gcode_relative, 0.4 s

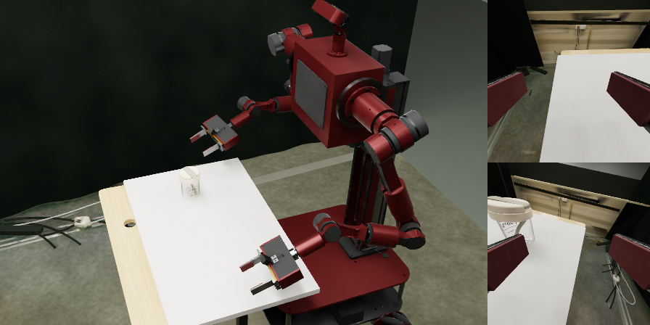R 413 -318 115, 93 23 -27, 28 -95 16, 92. L 468 417 89, 93 -2 -37, -2 -100 -1, 92. Camera 871 1473 1291, -28 -78 -56, -94 34 0

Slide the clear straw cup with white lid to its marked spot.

T1 G91 G1 X13.5 Y87.6 Z-32.1 A7.8 B-2.7 C8.9 S91.5
